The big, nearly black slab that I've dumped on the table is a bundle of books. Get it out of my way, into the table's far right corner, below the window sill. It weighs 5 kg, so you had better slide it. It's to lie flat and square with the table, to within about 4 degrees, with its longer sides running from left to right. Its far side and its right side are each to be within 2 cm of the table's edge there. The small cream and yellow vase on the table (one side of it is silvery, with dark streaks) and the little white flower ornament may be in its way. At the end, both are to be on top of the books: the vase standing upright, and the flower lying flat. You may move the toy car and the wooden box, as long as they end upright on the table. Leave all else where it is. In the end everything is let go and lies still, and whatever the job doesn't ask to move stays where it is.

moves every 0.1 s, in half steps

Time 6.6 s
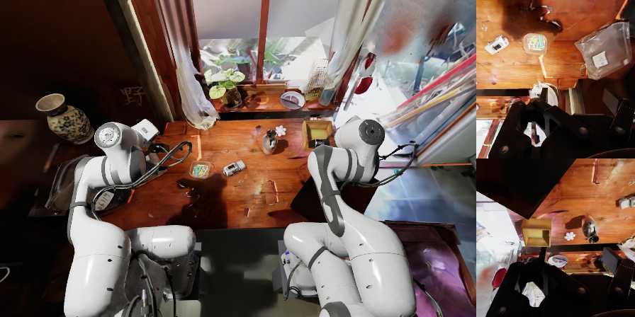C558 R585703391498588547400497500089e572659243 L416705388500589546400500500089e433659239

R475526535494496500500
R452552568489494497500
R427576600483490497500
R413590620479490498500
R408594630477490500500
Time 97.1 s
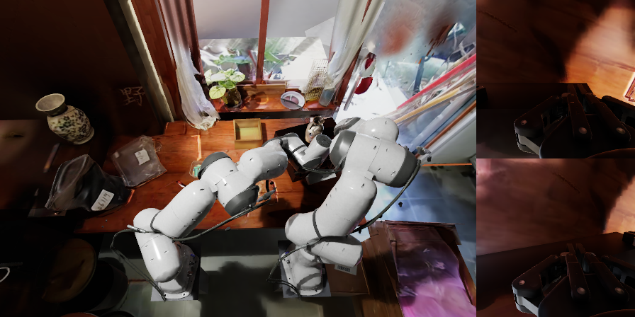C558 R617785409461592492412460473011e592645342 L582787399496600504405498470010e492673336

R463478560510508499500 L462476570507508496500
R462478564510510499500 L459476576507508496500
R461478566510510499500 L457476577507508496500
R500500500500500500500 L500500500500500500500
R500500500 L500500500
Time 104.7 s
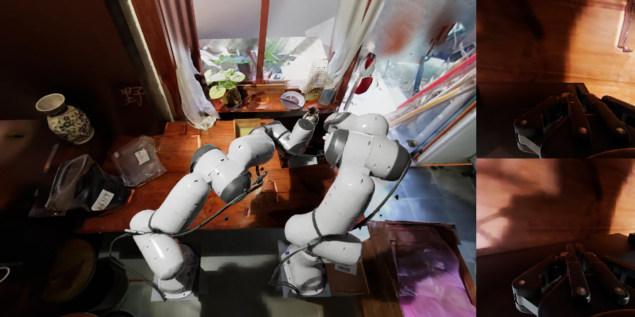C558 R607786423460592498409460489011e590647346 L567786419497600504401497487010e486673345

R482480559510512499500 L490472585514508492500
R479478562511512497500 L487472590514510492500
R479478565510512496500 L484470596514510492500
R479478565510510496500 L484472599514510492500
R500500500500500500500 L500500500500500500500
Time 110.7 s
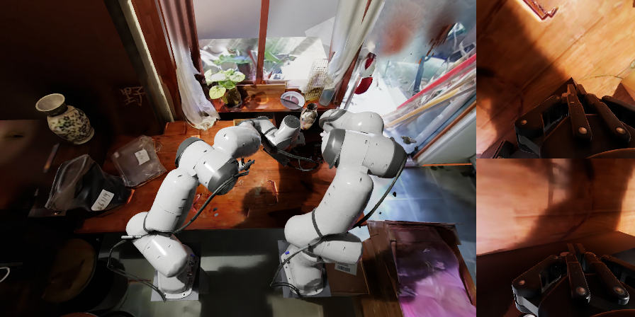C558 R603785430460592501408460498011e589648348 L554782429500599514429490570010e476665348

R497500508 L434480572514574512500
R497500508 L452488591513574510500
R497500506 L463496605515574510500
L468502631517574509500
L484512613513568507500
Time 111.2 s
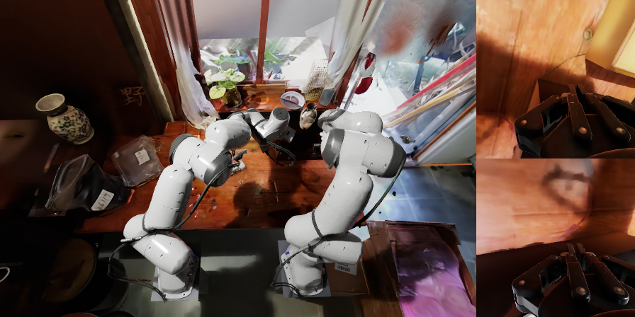C558 R602785431461592502408461498011e588648348 L545780448503597522470480593010e470667354

L505520581507562507500
L527526546503548506500
L541526522501534504500
L548530507500520503500
L550532497500512503500
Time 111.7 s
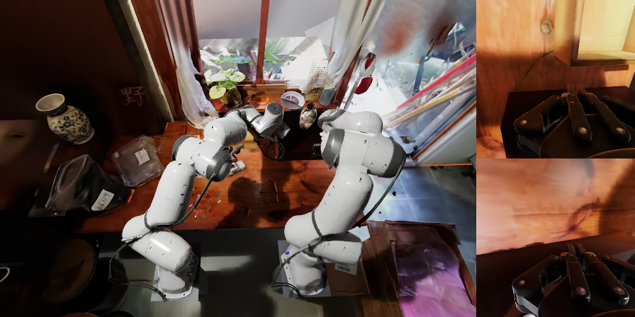C558 R602785431461592502408461498011e588648348 L546785461506597525493476597010e469677362

L540522487497508503500
L531512481497504503500
L523502478
L519496473
L518494472497504506500
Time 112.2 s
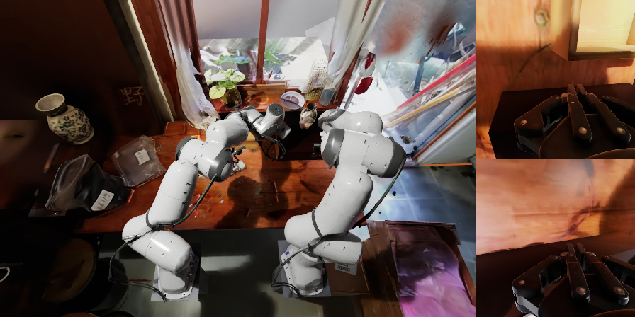C558 R602785431461592502408461498011e588648348 L548788463508597525494475597010e471681363

L518496469497504506500
L513496471497502506500
L506496477
L497496489
L493494496
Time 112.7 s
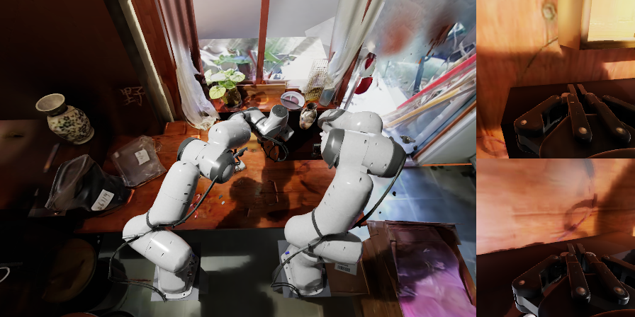C558 R602785431461592502408461498011e588648348 L551788459506597524497476597010e472681363

L494494497
L494494497
L494494497
L494496497
L494500497
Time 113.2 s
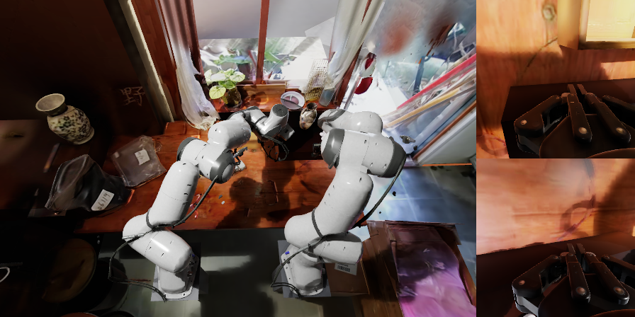C558 R602785431461592502408461498011e588648348 L551787459506597524496476597010e472681362

L496502496
L496504496
L496502496
hold
hold
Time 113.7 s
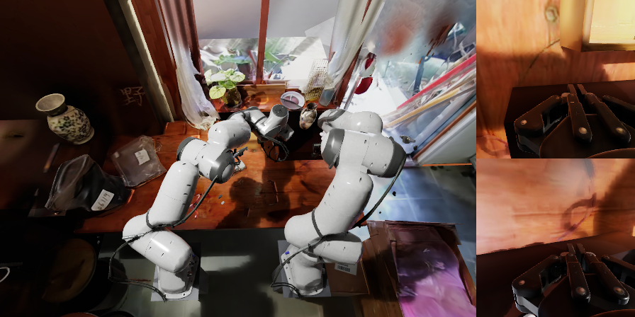C558 R602785431461592502408461498011e588648348 L550787459505597523496477597010e472680362

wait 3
L503502503
L503502503
L503502503
L503502503
R501506499 L504502501499502499500
R500514494 L506502500497506497500
R501512499 L513500502497506497500
R501510504 L520500500497506497500
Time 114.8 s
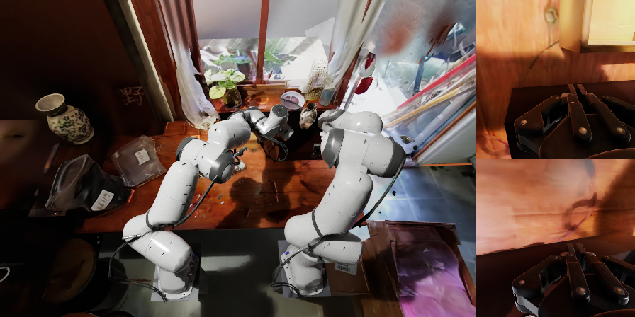C558 R602786431461592502408461499011e588648348 L550787459505597523496477597010e472680362

R500500500 L500500500500500500500
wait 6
R500504497 L503500500499502499500
R500510494 L506502500497504497500
R500508500 L511500500497504497500
R501508504 L520500500496504496500
R503506511503502500500 L538490502499506493500
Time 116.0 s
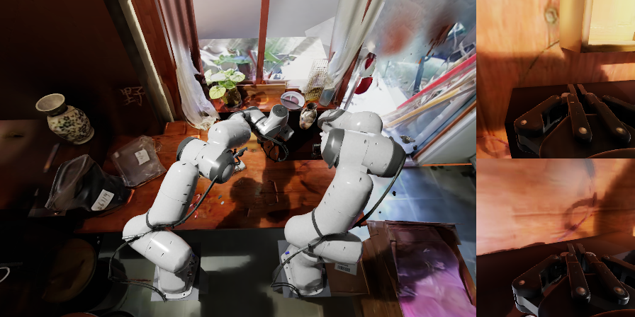C558 R602786431461592502408461499011e588648348 L550787459505597524496477597010e472680362

R505502517506502500500 L554482504502506487500
R507496524507502499500 L572466511503508483500
R509490533509502497500 L590452516507508479500
R513490534509502497500 L594452517510508479500
R519490537509502497500 L599452519512508478500
R523488539509502497500 L603452520515506478500
R527488543509502497500 L608450523517506478500
R532486544509502497500 L613450525520506478500
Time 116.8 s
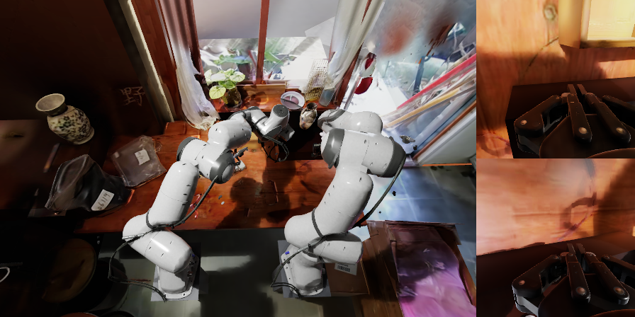C558 R602786431461592502408461499011e588648348 L551786459505597525497475597010e473680362

R536486546507500499500 L616452525520506478500
R540484547507500499500 L618452525520504478500
R540484547507500499500 L620454524520504475500
R543482548507498499500 L623456524520504475500
R543482548507498499500 L623460521520504475500
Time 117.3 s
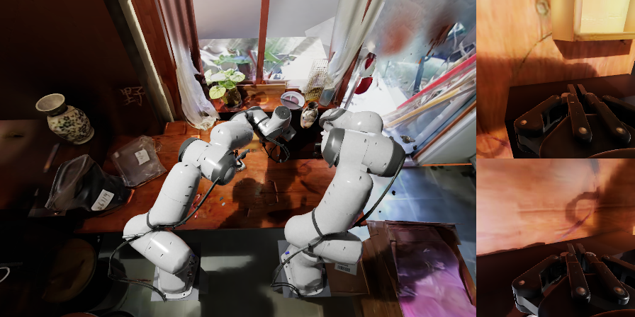C558 R605786433462592503408462499011e589649349 L553785461506595530498470595010e474680361

R542480546507498499500 L623462521519504476500
R543480545507496499500 L624464519519504476500
R543478545507496499500 L626466518519504476500
R544478546507496499500 L627468519519504476500
R546478545507496499500 L628468518519504476500
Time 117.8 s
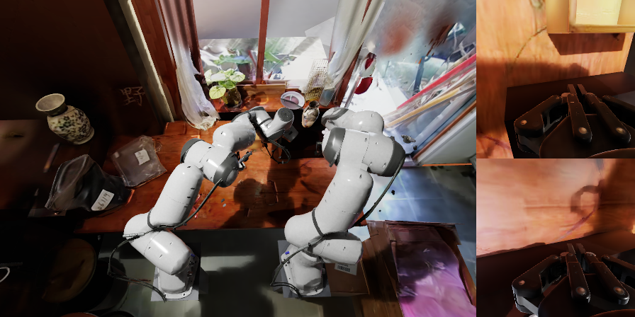C558 R607786435462592503408462499011e590650350 L555784462505594535498465594010e476680360

R544476543507496499500 L628470518520504475500
R539478540507496499500 L623472515517506475500
R533478537507496499500 L620474512516506476500
R514488514503494500500 L562498501502502487500
R497496494500494503500 L509520492490500498500
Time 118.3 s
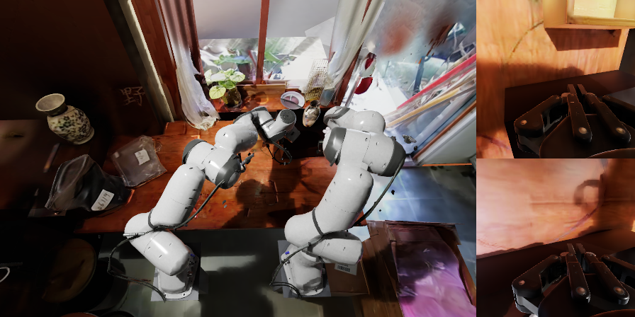C558 R610785436462592503408462499011e591651351 L557783463505592538497462593010e477681359

R497496494500494503500 L509520492489500497500
R497496494500494503500 L509520492490500498500
R497496494500494503500 L509518492490502498500
R497496494500494503500 L509518495490502498500
R497496494500494503500 L509516495490502498500
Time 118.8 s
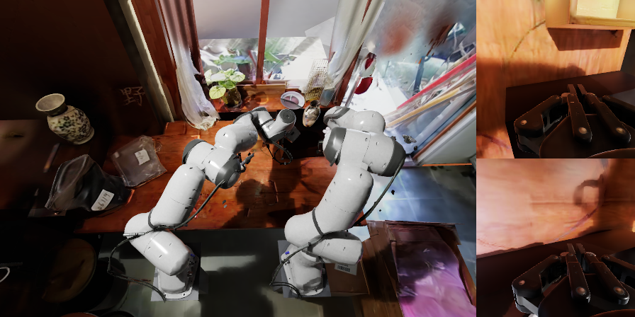C558 R610785436462592503408462499011e591651351 L557783462505593537496464593010e477681359

R497496494 L509516495492502500500
R497496494 L510514499494504500500
R502496493 L508508503
R504498493 L508504506
R506498494 L508502503
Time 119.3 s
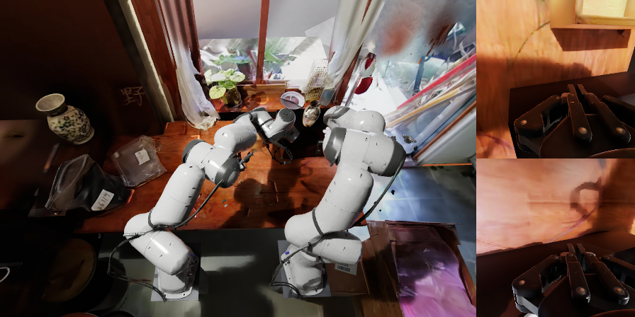C558 R609785436461592503408461497011e591651351 L557785461505594533497467594010e477682360

R506500494 L508500503
R506500494 L508498500
R506502494 L508498500
R503502494 L508498500
R501502496 L508498500
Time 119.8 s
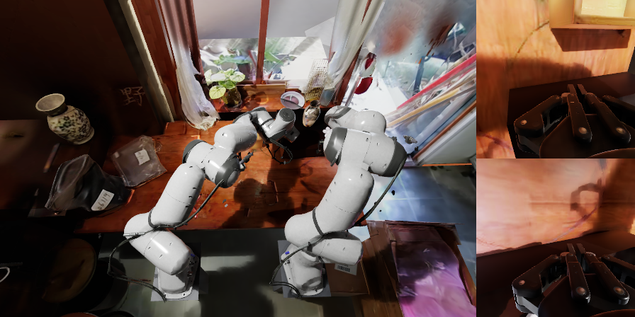C558 R609785436460592503408460497011e591650351 L557785462505594533497467594010e477683360

R500502497 L508498500
L508498500
L508498500
L508498500
L508498500
L508498500
L508498500
R501476469500500500519 L483482497501500499515
R500452442500500500519 L456464492500500500515
R493410409500500500538 L431432472500500500530
R487370385501500499529 L406402449500500500521
